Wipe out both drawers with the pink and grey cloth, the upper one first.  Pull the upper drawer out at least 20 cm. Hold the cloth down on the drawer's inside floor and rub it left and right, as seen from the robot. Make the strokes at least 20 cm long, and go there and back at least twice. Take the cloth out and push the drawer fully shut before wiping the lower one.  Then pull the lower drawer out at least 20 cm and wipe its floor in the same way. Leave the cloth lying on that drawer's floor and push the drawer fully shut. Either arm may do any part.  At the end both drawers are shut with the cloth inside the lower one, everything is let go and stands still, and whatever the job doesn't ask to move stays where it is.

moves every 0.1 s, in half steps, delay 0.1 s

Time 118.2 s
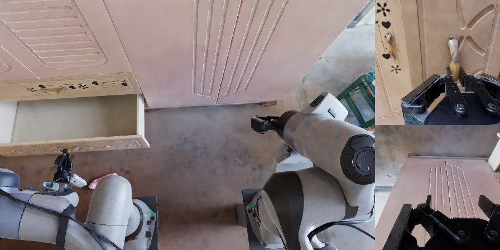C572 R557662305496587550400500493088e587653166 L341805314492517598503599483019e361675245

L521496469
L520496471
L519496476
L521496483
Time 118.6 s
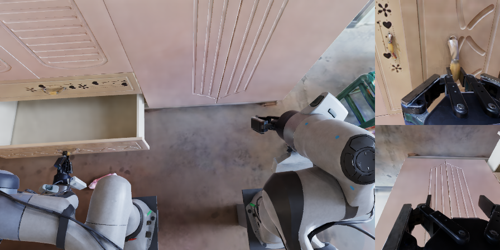C572 R557662305496587550400500493088e587653166 L342805312492517598503599483019e361675244

L520496487
L519496491
L519496491
L519496493
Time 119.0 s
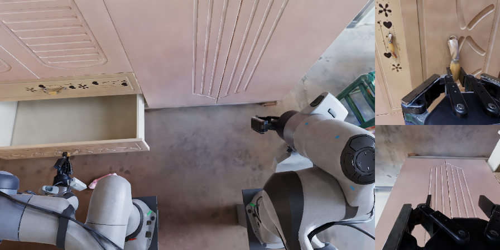C572 R557662305496587550400500493088e587653166 L342805311491517598503599483019e361675243

L519496495
L519496495
L519496497
L518496499
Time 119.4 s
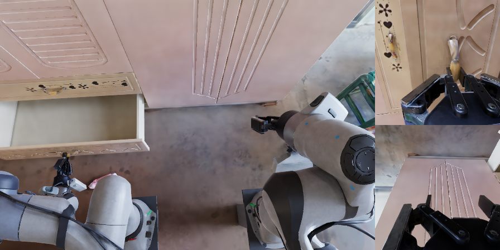C572 R557662305496587550400500493088e587653166 L342805310491517598503599483019e361675243

L518496499
L518496499
L518496499
L518496499
L518496499
L518496499499504504540
L518496499499504504540
L521494479499504504540
L510498455497502504540
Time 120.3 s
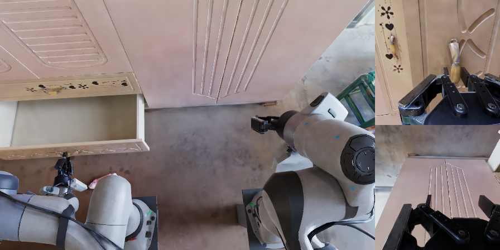C572 R557662305496587550400500493088e587653166 L344804310493516598503599484036e361674243

L500506431490502501540
L492512416482504497534
L488512430482504497521
L489522448473506490508
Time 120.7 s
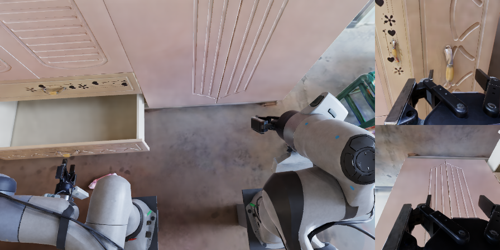C572 R557662305496587550400500493088e587653166 L348804300495520598503598480084e361672241

L493534467462510485500
L497546477452512479500
L499550482447516476500
L501548482445518476500
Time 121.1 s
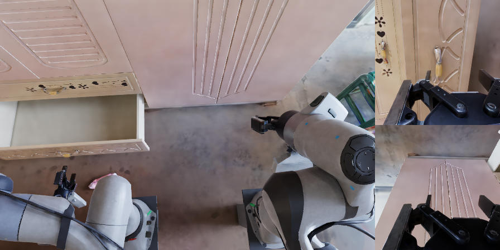C572 R557662305496587550400500493088e587653166 L350808292501534594509594466088e362667243

L499550480445518476500
L497548475445516478500
L496550473445514478500
L496548473446514480500
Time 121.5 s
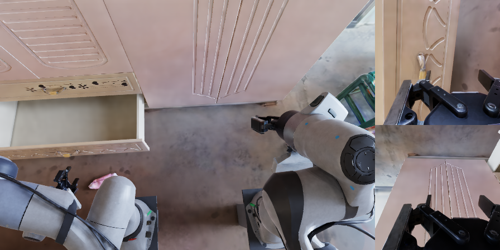C572 R557662305496587550400500493088e587653166 L353813288516555582515581443088e365661253

L494548473446514480500
L491548475446514480500
L487548478446514482500
L480548481446514484500
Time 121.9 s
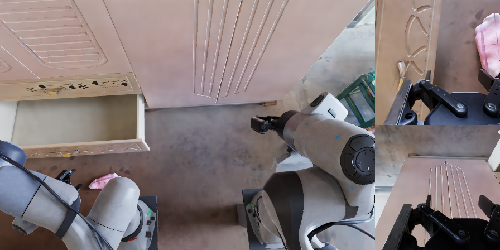C572 R557662305496587550400500493088e587653166 L358818283531570565518562424088e368659264

L476550483446514484500
L474552484446514484500
L472558484445514486500
L467558491458510494500
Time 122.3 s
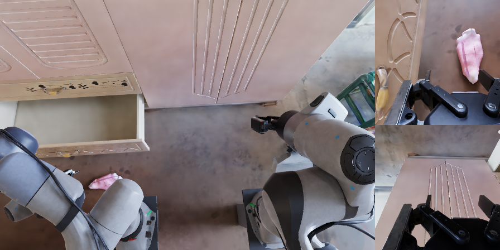C572 R557662305496587550400500493088e587653166 L361819279545578543517540410088e373659273

L469562492460510494500
L471564490462510495500
L469562490464510495500
L464554499474506500500
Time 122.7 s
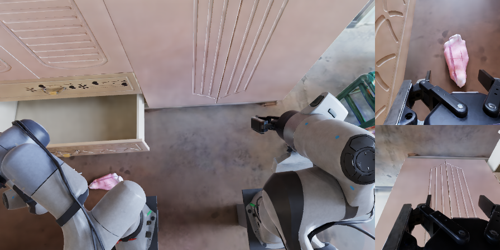C572 R557662305496587550400500493088e587653166 L363822276553581526514522404088e376662281

L465552503476506499500
L469548504474506496500
L471548504472508496500
L471550506472510496500
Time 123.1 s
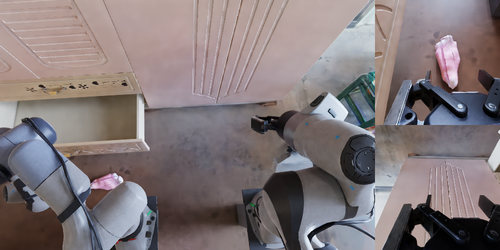C572 R557662305496587550400500493088e587653166 L364824273557581516512511401088e378666284

L470548510478508499500
L468544514486506502500
L466542515489504505500
L466536515493502505500
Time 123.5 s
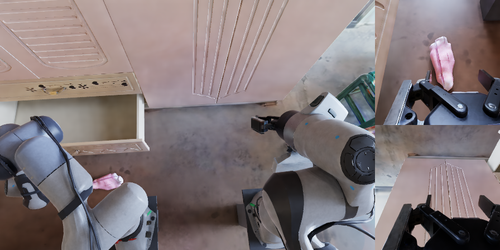C572 R557662305496587550400500493088e587653166 L364826272560580508509503400088e380670287

L465534517493502505500
L467532518493502505500
L469532520495502505500
L473526518497504506500
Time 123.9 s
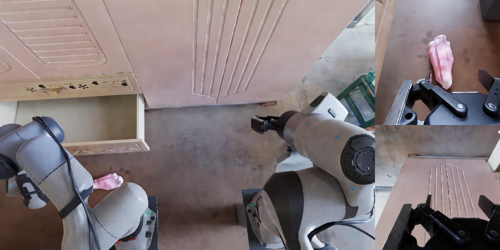C572 R557662305496587550400500493088e587653166 L363828272560580506509501400088e380672288

L477518519
L480508515
L486500510
L491494505
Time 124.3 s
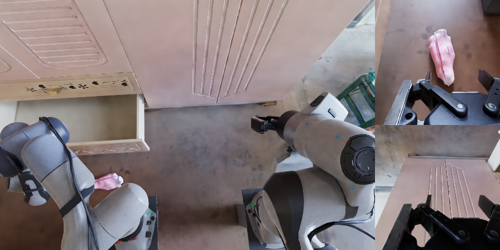C572 R557662305496587550400500493088e587653166 L361831274559581503507499400088e381676289

L498494502
L502494502
L503494505
L503494505
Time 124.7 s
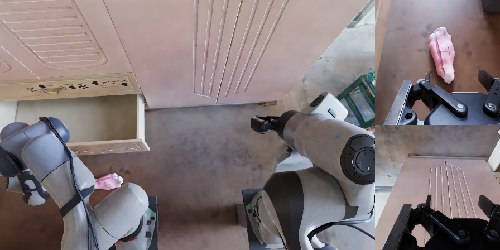C572 R557662305496587550400500493088e587653166 L359831274558581503507499400088e381676289

L503494505
L503494505
L503494505
L503494505
L503494505
L503494505
L504496503
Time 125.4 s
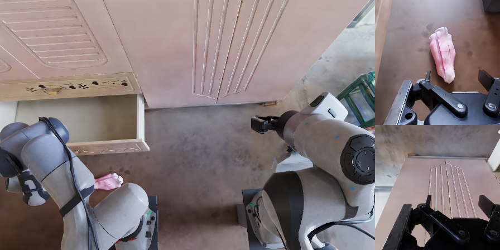C572 R557662305496587550400500493088e587653166 L359831274558581504508499400088e381676289

L504496503
hold
hold
hold
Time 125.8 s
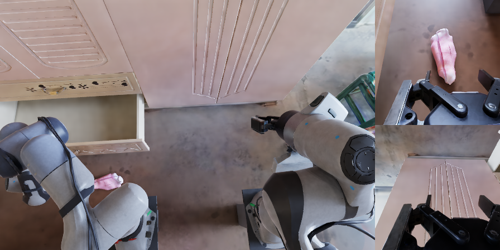C572 R557662305496587550400500493088e587653166 L360830274558581505508500400088e381675289

hold
hold
hold
hold
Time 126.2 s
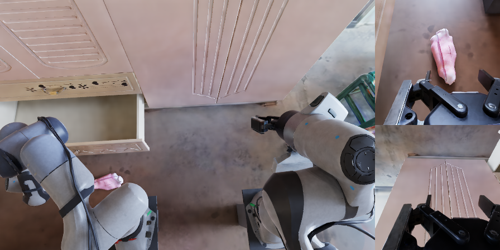C572 R557662305496587550400500493088e587653166 L360830274559581505508500400088e381675289

L510520499500496500500
L522538501500492500500
L536560501500488500500
L545582498498486502500
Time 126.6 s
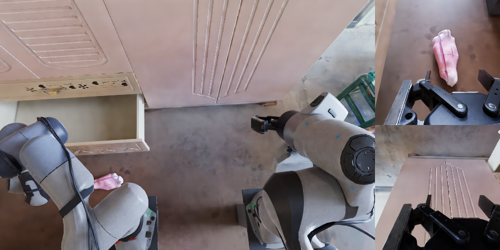C572 R557662305496587550400500493088e587653166 L362831276559581508511502401088e380675288

L545590494496488501500
L544596492496490501500
L533594495496494501500
L516580498
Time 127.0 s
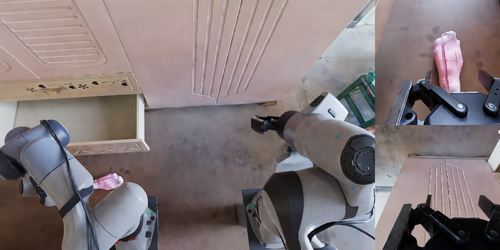C572 R557662305496587550400500493088e587653166 L370841276558581512519501402088e380681288

L506576501
L498570502e493562481
L496566501e491558479
L496556499
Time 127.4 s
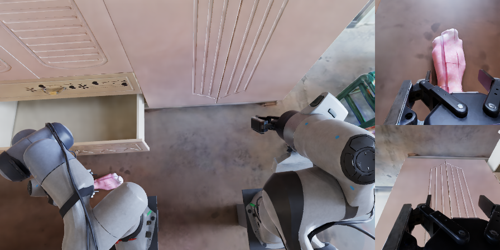C572 R557662305496587550400500493088e587653166 L373848277557581512520501402088e380686287

L497550495
L497546494
L497546494
L499548494
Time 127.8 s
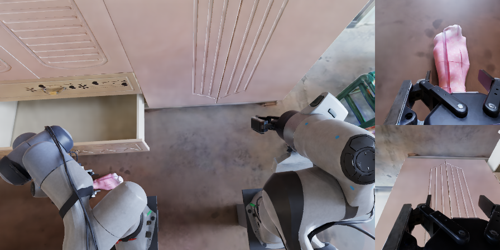C572 R557662305496587550400500493088e587653166 L374852277557581514521502402088e379689285

L499548494
L499548494e495544479
L499542494e493540479
L497536492
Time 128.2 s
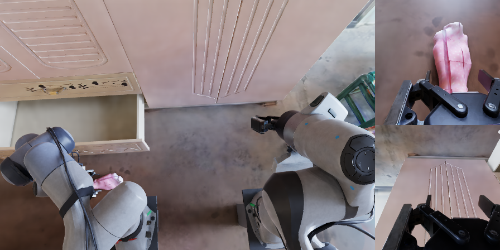C572 R557662305496587550400500493088e587653166 L374855277557581514520502402088e379692285

L495530491
L493526489494502497500
L495526491494502497500
L497526492494502497500
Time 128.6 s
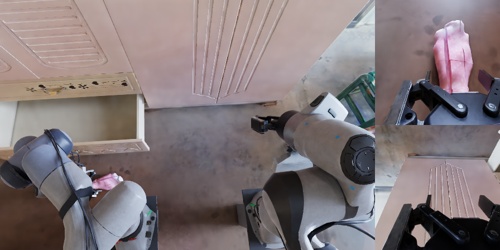C572 R557662305496587550400500493088e587653166 L374856277557581515521503402088e378693283

L499524494494502497500
L499518496
L498510498
hold
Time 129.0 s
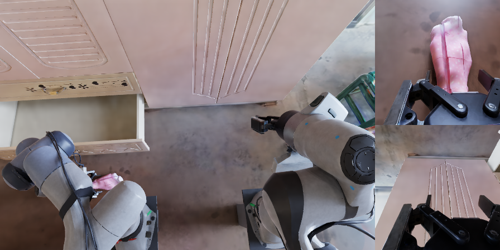C572 R557662305496587550400500493088e587653166 L374859276558581512519501402088e378696282

L498496502
L500492502
L500492500
L502492500
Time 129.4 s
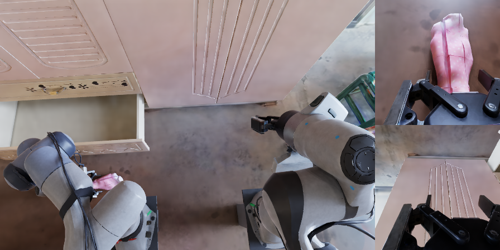C572 R557662305496587550400500493088e587653166 L374860276557581512519500402088e378697282

L502492500
L502492500
L502492500
L502492500
L502492500
L500496500500500500460
L500498498500500500460
L500498498500500500460
L500498498500500500460
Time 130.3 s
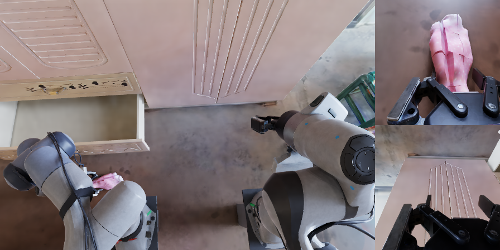C572 R557662305496587550400500493088e587653166 L374860277558581512519500402063e378697282

L500500498500500500460
L500500498500500500460
L500500498500500500463e490494488
L500498498500500500464e488494486
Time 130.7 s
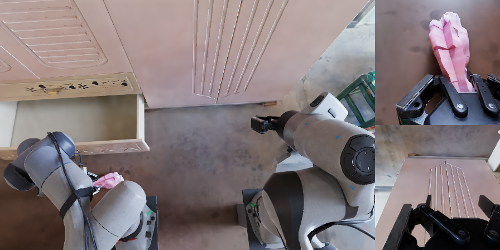C572 R557662305496587550400500493088e587653166 L374860276558581512519500402037e378697282

L500500502500498500464
L497500506
L497502506
L499502504
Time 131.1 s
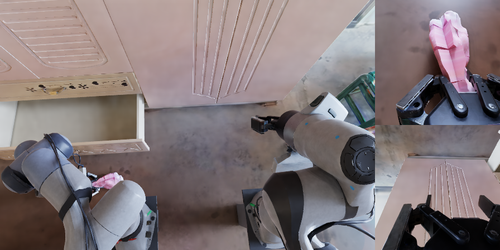C572 R557662305496587550400500493088e587653166 L374859276558580512520500402037e377696280

hold
hold
hold
L503500496
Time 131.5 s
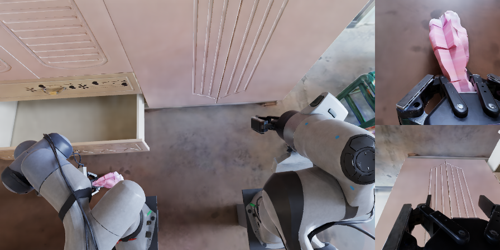C572 R557662305496587550400500493088e587653166 L374860277558581512520500402037e377696280

L503500496
L503500496
hold
hold
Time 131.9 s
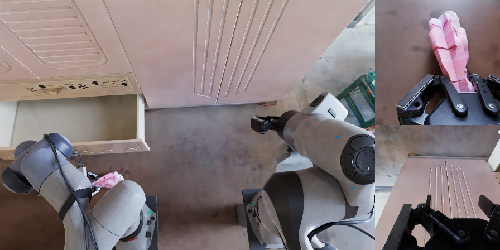C572 R557662305496587550400500493088e587653166 L374860277558581512520500402037e377696280

hold
hold
hold
hold
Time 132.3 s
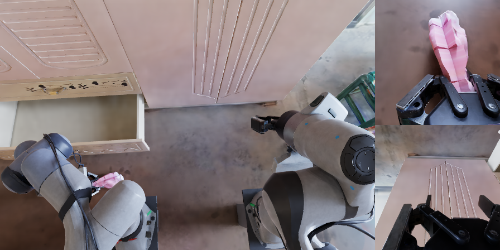C572 R557662305496587550400500493088e587653166 L374860276558581512520500402036e377696280

hold
hold
hold
hold
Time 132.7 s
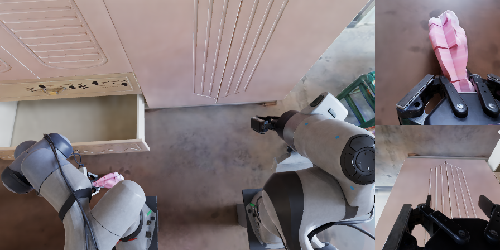C572 R557662305496587550400500493088e587653166 L374860276558581512520500402036e377696280

hold
hold
hold
hold
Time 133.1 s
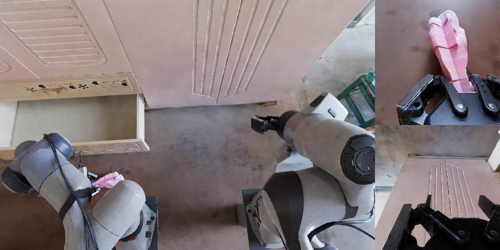C572 R557662305496587550400500493088e587653166 L374860276558581512520500402036e377696280

hold
hold
hold
hold
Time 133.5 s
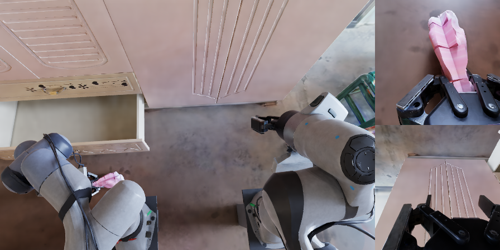C572 R557662305496587550400500493088e587653166 L374860276558581512520500402036e377696280

hold
hold
hold
hold
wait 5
